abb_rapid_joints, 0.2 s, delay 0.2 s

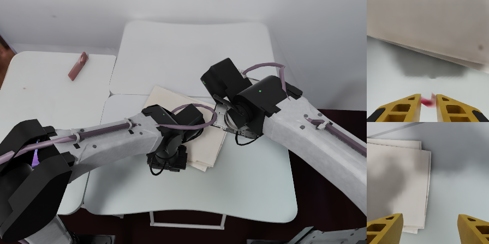R joints 36 88 74 -59 19 49, 300 -124 170, 42 -10 -90, -28 -96 -3, 51. L joints -47 105 67 -51 -2 -42, 225 41 42, 4 0 -100, -10 -100 -1, 13. Camera -1 -7 713, 48 1 -88, 3 -100 0
T_ROB_R: MoveAbsJ [36.0,88.0,73.7,-58.8,19.3,49.5], vmax, fine, tool0;
T_ROB_R: g_MoveTo 51.0;
T_ROB_L: MoveAbsJ [-47.3,104.8,67.3,-51.2,-1.7,-41.5], vmax, fine, tool0;
T_ROB_L: g_MoveTo 13.1;

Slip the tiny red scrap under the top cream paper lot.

T_ROB_R: MoveAbsJ [38.5,91.1,71.3,-57.4,21.7,56.0], vmax, fine, tool0;
T_ROB_R: g_MoveTo 50.2;
T_ROB_L: MoveAbsJ [-48.7,97.9,60.6,-46.4,-3.4,-27.9], vmax, fine, tool0;
T_ROB_L: g_MoveTo 7.3;
